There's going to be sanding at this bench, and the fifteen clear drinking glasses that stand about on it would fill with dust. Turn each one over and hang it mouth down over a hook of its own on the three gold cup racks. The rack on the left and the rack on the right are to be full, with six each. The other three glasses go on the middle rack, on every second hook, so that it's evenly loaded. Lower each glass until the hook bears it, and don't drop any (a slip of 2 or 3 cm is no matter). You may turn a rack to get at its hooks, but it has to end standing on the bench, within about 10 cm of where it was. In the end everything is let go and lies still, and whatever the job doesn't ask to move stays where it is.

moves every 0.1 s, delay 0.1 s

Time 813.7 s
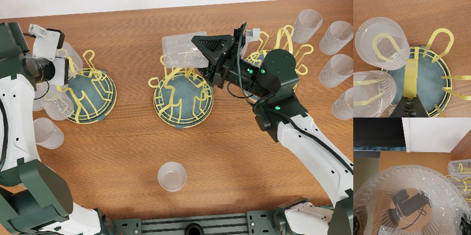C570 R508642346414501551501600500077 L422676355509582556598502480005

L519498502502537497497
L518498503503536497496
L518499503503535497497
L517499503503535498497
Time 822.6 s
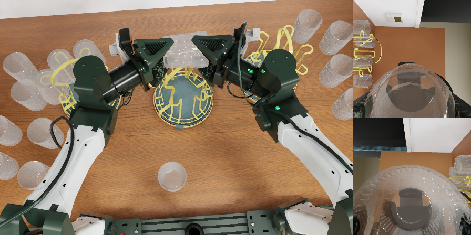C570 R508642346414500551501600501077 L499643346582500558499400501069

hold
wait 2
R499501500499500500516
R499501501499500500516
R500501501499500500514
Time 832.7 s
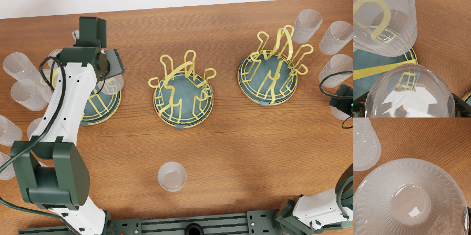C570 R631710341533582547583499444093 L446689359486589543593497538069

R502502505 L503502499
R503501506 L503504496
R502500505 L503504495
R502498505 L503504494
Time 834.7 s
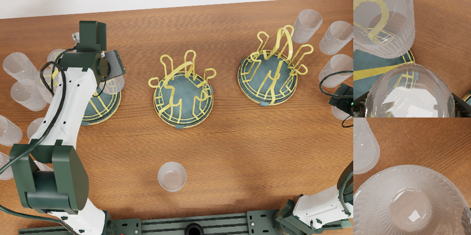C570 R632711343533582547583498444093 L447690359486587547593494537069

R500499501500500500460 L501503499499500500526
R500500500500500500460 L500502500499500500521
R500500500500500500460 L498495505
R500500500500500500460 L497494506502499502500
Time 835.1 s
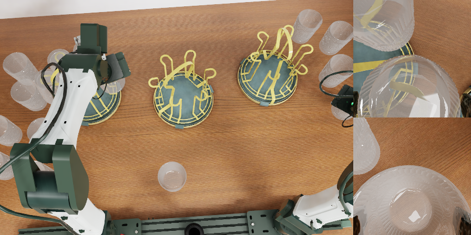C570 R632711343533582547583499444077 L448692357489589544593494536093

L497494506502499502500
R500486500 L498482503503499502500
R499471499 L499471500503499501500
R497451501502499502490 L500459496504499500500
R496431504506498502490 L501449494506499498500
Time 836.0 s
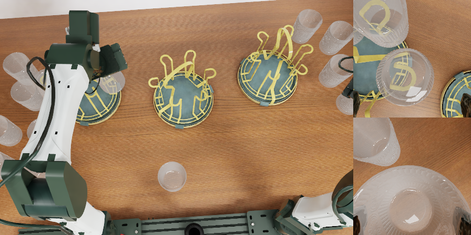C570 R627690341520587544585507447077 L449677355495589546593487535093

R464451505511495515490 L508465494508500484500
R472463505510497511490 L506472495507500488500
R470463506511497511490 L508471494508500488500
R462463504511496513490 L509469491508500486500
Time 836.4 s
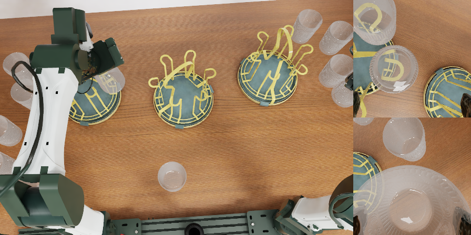C570 R619680342507587549584521451077 L451671354506586550590473534093

R456461504511495514490 L509469490509500485500
R452459505512494516490 L511471488508500484500
R450460505512494517490 L513476486508500484500
R453464504511494517490 L512481487506500485500
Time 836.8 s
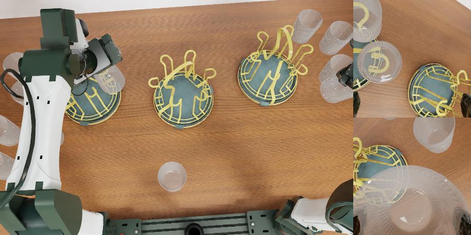C570 R609674342493585553582535455077 L454664352518581556586460532093

R451466503511494518490 L512482486506500484500
R449465502511494519490 L513481486506500483500
R452467500510494518490 L512483486506501484500
R450469498509493519490 L513482486506501484500
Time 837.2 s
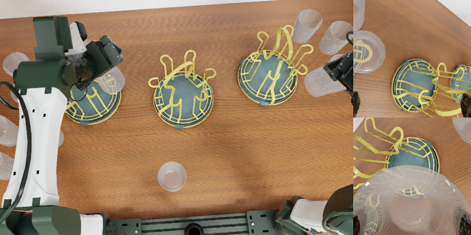C570 R597668343477579557578550462077 L458661349529575559579447529093

R448471498509493521490 L514482485506501483500
R451474497508493520490 L513484486505501485500
R448476495508493521490 L513483485505501484500
R446479494507493523490 L513483485506501483500
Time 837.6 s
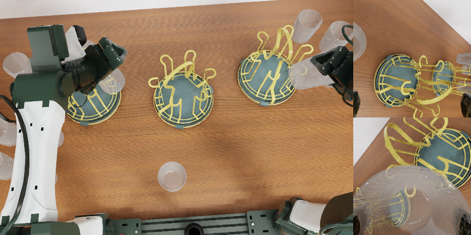C570 R585661345463570561571564470077 L462657346539567563571435525093

R450483492505493522490 L512485485505500484500
R449483491504493523490 L513485484505501484500
R448482491504492523490 L514484485505501483500
R450484489503492522490 L512486485504501485500
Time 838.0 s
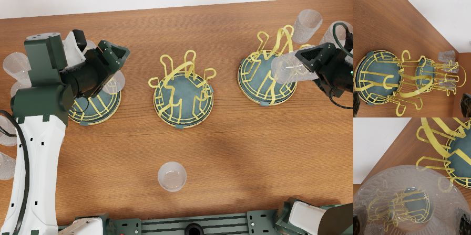C570 R573657346450559563561576479077 L466654344548557566561424521093

R449483487502492523490 L513486484503501484500
R448484487501492523490 L514486484504501484500
R450485486500492522490 L513487485503501485500
R450486485499492523490 L515487484503501484500
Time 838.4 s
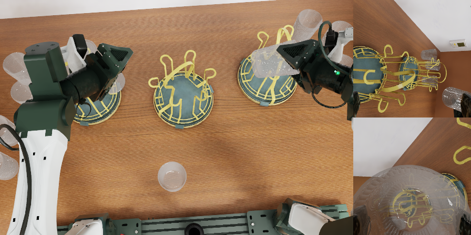C570 R559652347437545564549586488077 L470651342556546569550415516093

R450487485498492523490 L516487484503502484500
R450489484496492522490 L516489483502502484500
R451491484495492522490 L519489484502503484500
R452492485495492521490 L520489484502503485500
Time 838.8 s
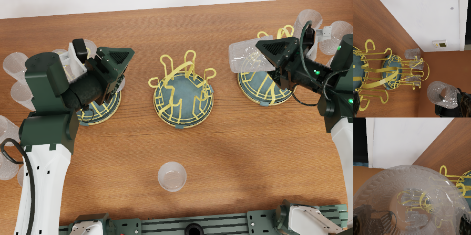C570 R543647347425526561532595499077 L474647339562532572536407510093

R452493485494492520490 L520490484501503485500
R467497486492495515490 L514493487500502488500
R469499490492497513490 L515494489500502488500
R467499495495498513490 L517493491501502488500
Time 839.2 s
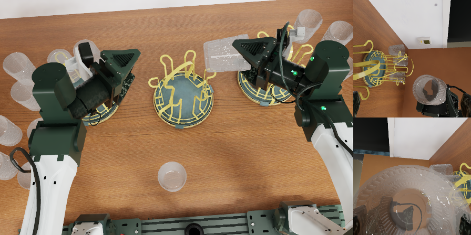C570 R530643345417513554516599502077 L479644338566521572525403506093

R459498497497497514490 L520493491501502486500
R472507499493499510490 L513495492500500490500
R474513505490501507490 L513498497499499489500
R470510508493502506490 L515497503501499489500
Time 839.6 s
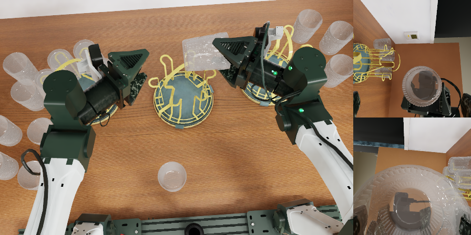C570 R519640344413503550506600505077 L485642336570512570515401503093

R463505508496502506490 L517499506501499488500
R474502507497502505490 L511506507497498490500
R489495506498504504490 L511512511495497493500
R499490504500504503490 L512510514496497495500
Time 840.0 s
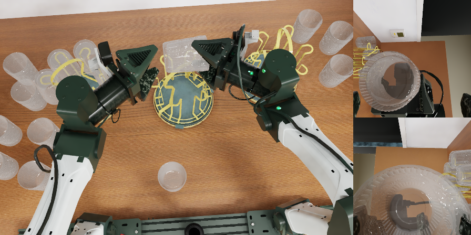C570 R508645346413503549503600498077 L491640338572502570504400499093

R500487501502503503490 L513509515498498497500
R498487499502501502490 L510506514498497498500
R498487498502500502490 L508501510
R498487498503500502490 L506495509502498498500
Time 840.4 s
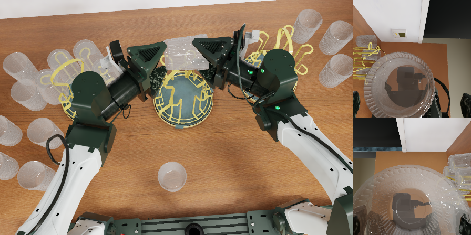C570 R509645347414503551503600498077 L495644342571503570502400503093

R498489498 L505491508504498498500
R499491498 L505490508503498498500
R500492499 L506491507503498498500
R501494499 L506490508503498498500
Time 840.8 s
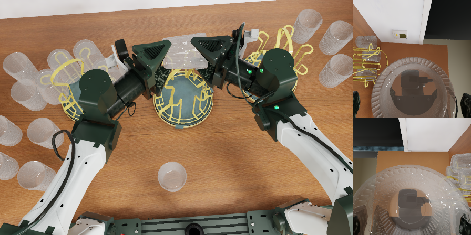C570 R508643347414502551502600499077 L497645344571503570501400503093

R501495499 L504490506503499498500
R501497498 L501490504503499499500
R501497498 L500489502503499499500
R501497498 L500489502503499499500
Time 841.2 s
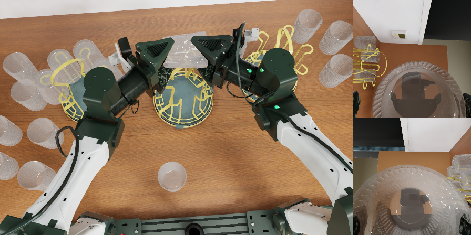C570 R508643347414502551501600499077 L499646346571502570501400503093

R501498499 L500489502503499499500
L500490502503499499500
L499492501
L500495500
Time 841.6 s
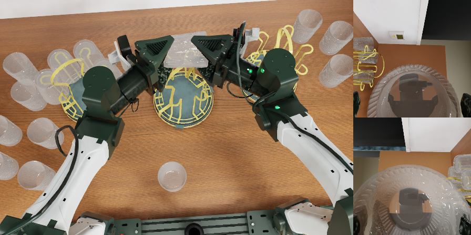C570 R508642347414501551501600500077 L499644346571501571500400501093

L500498500
L500498500
hold
hold
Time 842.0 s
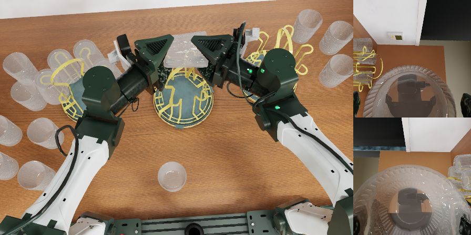C570 R508642347414501551501600500077 L499643346570500571500400500093

hold
hold
L500500500500500500460
L500500500500500500460
L500499500500500500460
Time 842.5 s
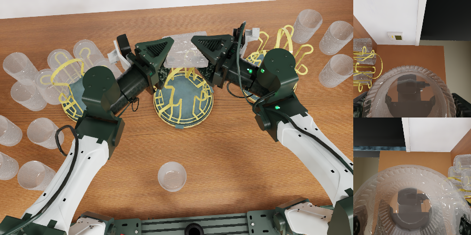C570 R508642347414501551501600500077 L499643346570500571500400500071

L500499500500500500460
L500499500500500500460
L500500500500500500460
hold
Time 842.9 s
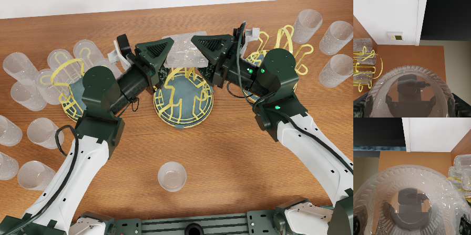C570 R508642347414501551501600500077 L499643346570500571500400500069

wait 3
R500501499499500500517
R500501499499500500517
R500501500499500500514
R499505502
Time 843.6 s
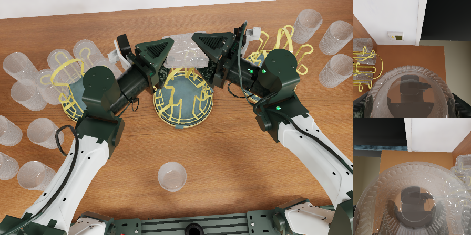C570 R508640346414500551501600502092 L499643346570500571500400500069

R499506502
R499506502
R513507502 L487499496
R528507501499500498500 L475500493
R539511500498501494500 L468500491499499506490
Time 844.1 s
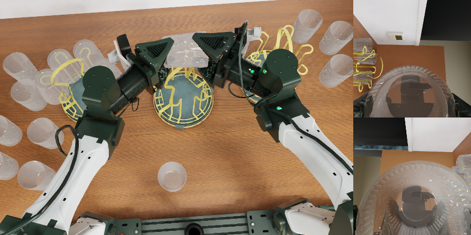C570 R511641347414500551500600501092 L497643347570500571500400501069

R544513497498502490500 L466501488498499511490
R540514494500500488500 L473496486500501514490
R538513495502499486500 L477483488506502515490
R539510497503499485500 L479474490509502516490
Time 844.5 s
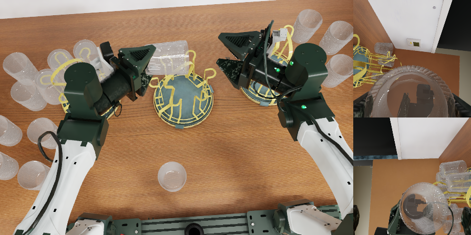C570 R525645348417511555509599492092 L487650345566517573509402515069

R539505498506499484500 L479475491509502516490
R525498498509498488500 L486478492509502512490
R525499499509498486500 L486481493508502513490
R530504499505499484500 L484483493506502514490
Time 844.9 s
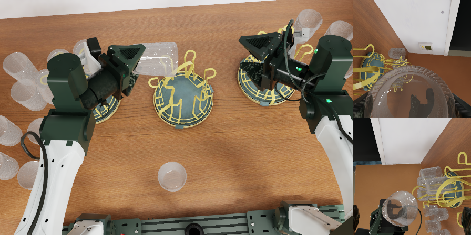C570 R537649348421524556522597489092 L481648344563527573523404516069

R536505502505500483500 L480482494506501515490
R537507505506500481500 L478482497506500517490
R539513507504500479500 L478486498505499519490
R535515508504500481500 L480489500505499517490
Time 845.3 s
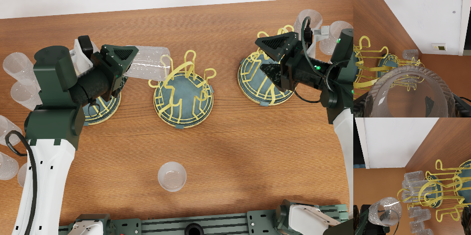C570 R548650347427537557536592485092 L475646341558539572537409519069

R538516510504501479500 L478493503503498518490
R540518509502502478500 L475497503501498519490
R536517509502502480500 L477497503501498517490
R539518509501502479500 L476495503502498518490
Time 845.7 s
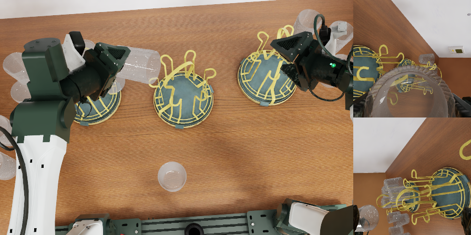C570 R560653349437550559551584484092 L470645341549550572551417523069

R542521508499503478500 L476496502501498520490
R537519508498503481500 L478497503501498517490
R539521507497503480500 L476498504500498518490
R542522506496503479500 L474499502499497519490
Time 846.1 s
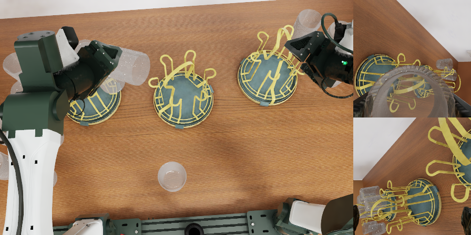C570 R571657351450561561565573481092 L464645340538559571564428526069

R538521506497503481500 L477499502500497517490
R540523505496503481500 L475498502500497518490
R542524504495504480500 L473500501498497519490
R539522504495504482500 L476500502498497517490
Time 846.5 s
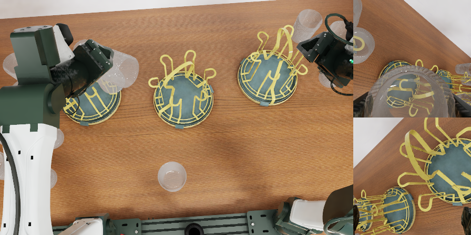C570 R583661353466571562578558476092 L457645340524568569576443531069

R540524503494504482500 L475501502498497517490
R543525503494504481500 L473502501497497518490
R541524503494504482500 L475502501497497517490
R542526504494504482500 L474504501497497518490
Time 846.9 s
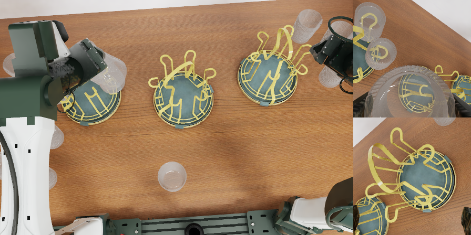C570 R593666354480577561585545471092 L452646340512573567583455534069

R543528504494504481500 L472505500497496518490
R543529503494504482500 L473506499497496518490
R541535501493504483500 L474509499496496518490
R539543499491505483500 L476513499496496518490
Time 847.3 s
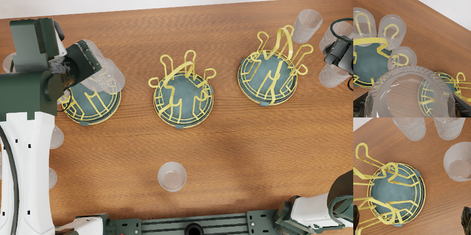C570 R607670357500578562591526467092 L444647340496576565588472539069

R536551496490505485500 L477516498495496517490
R527548493489504490500 L482517498495497514490
R520547493489503492500 L488521498495498512490
R515543496491503493500 L492522499496499510490
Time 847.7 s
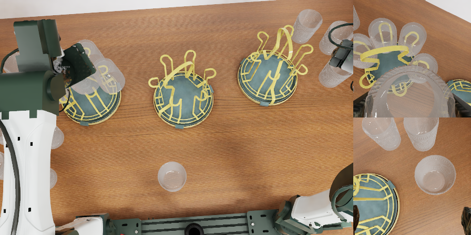C570 R615677359512579560592514463092 L439649340484576563589484542069

R511543496491502494500 L494523497496499509490
R507543495490502496500 L494519496496499507490
R505539495491502496500 L494515496497499506490
R504536495492501497500 L495511496498499506490
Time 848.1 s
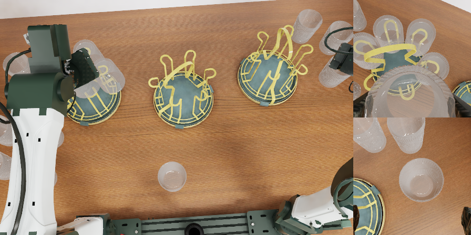C570 R620683361521578558591506459092 L438655340478577560590492544069

R502534494492501498500 L496511496499499505490
R500534495491500498500 L496510496499499505490
R499534495492500498500 L496509495499499505490
R499534495492500499500 L496508495499499505490
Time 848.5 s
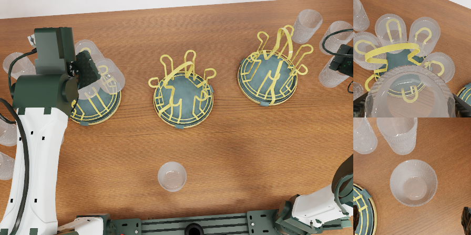C570 R622685361524578557591503458092 L438658341476577559590494544069

R498532493492500500500 L496506495499500504490
R497529493492499500500 L496504494499500503490
R496527493493499500500 L496502495
R496526493493499501500 L497502495
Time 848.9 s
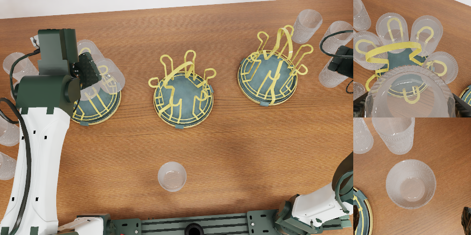C570 R623687362526578557590501457092 L438659341475577558590496544069

R495526493493499501500 L497502495
R495526493493499501500 L496502495
R496522494494499501500 L497501495
R498512496496499500500 L498499496
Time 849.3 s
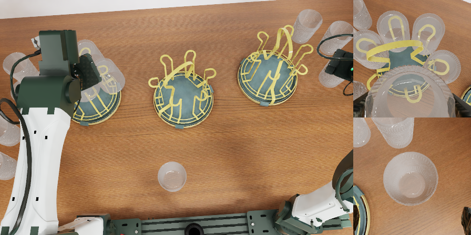C570 R622693360525581553591500458092 L437660340474578557590498544069

R499503499 L498497498
L499498499
hold
hold
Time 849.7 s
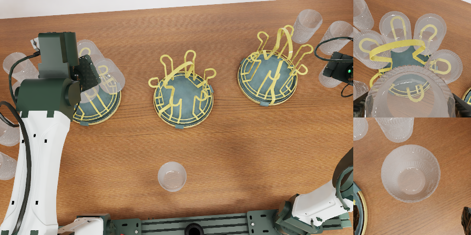C570 R621694360525582552591499458092 L437659339473577558590498544069

hold
R501505503 L500507500
R503510507 L500514499
R504513511 L501519499498500500490
R504513512 L501520499497500501490
R505510513 L501519501497500501490
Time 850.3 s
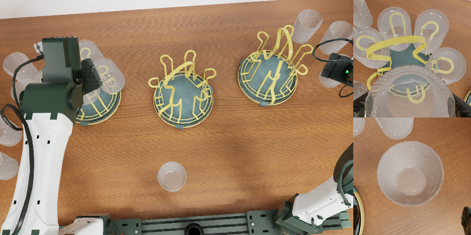C570 R622699361524583550591499458092 L437664339473577558590499544069

R506508514 L502521502497500500490
R506508514 L503526503495500500490
R506507515 L504532504494500500490
R507505516503501499500 L504538505493500500490
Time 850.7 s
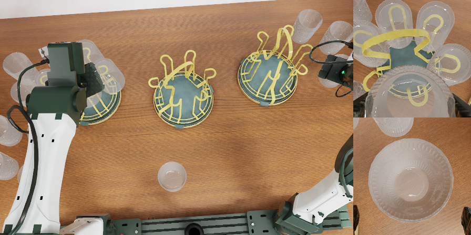C570 R623704363524584549591499458092 L437669340472577557590500544069

R508504518504501499500 L505543505491500500490
R508502518504501499500 L505542503492500500490
R508499517504501499500 L505537502494500500490
R508495517505501499500 L505531501495499500490
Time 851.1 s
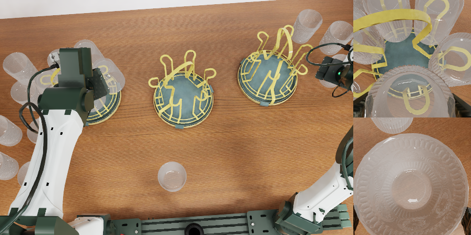C570 R624710366524584549591498459092 L437679341472579554590502544069

R507491516505501499500 L504524501495499500490
R507490515505501499500 L504522500496499499490
R507490514505501499500 L504521500
R506491514505500499500 L504521499
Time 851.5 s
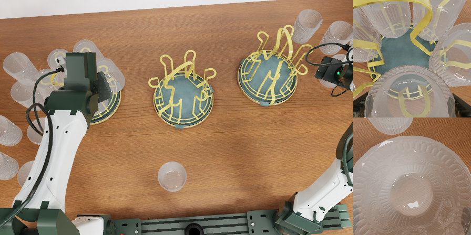C570 R624712367524584549591498459092 L438684341472580553590503544069

R506492514504501499500 L504520499498499499490
R506491514504501499500 L504519499
R507491514505501499500 L504519498
R506491514505501499500 L504516498
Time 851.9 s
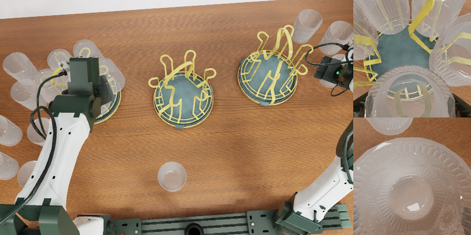C570 R625714368524584549591498459092 L439687340472580553590503544069

R506490513504501499500 L504512500
R505489512504501499500 L503510500
R505487512505500499500 L503509500
R505488511504500499500 L502509500
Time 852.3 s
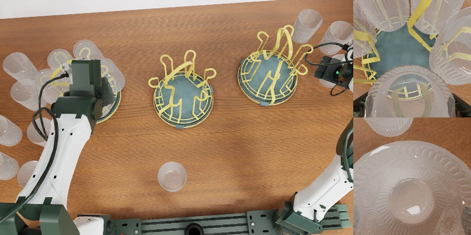C570 R625714369524584549591498459092 L439689340472580553590503544069

R505488511504501499500 L502509500
R505488511504501499500 L502509500
R503490508504501499500 L502509500
R502494504 L502507500
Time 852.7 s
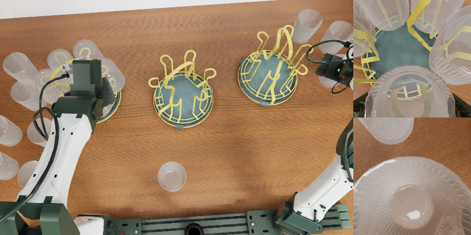C570 R626712371525582551591498458092 L439690340472580552590503544069

R501497502 L501504500
R500498501 L501504500
R500498501 L501504499
R500498501 L501503499
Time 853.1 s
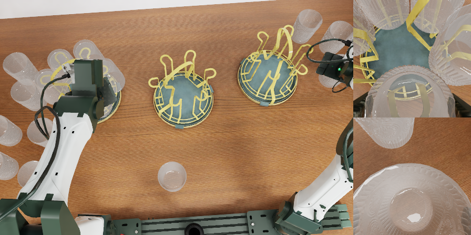C570 R626712371525582552591499458092 L439690340471580553589502545069

L501503499
L501503499
L501503499
L501503499
L501503499
L501503499
R500499500500499500460 L501503499499501500517
R500499500500500500460 L500503499499501500517
